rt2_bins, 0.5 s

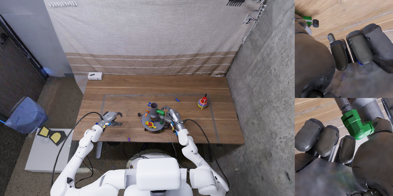R 485 -53 259, 37 78 -50, -91 42 0, 42, tips -53 -139 233, -51 -188 234, -22 -142 136, 2 -144 130, 17 -149 127. L 460 264 190, 10 -33 -94, 99 9 7, 48, tips -77 142 216, -76 200 217, -40 150 120, -16 154 117, 1 158 112. Camera -108 40 1402, 54 1 -84, -1 -100 -2

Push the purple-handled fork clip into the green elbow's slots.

0 119 83 136 112 136 132 111 127 131 129 126 124 129 128 128 128 128 128 128 128 128 128 111 120 108 163 111 84 138 128 129 128 128 127 128 128 128 128 128 128 128 128 128 128
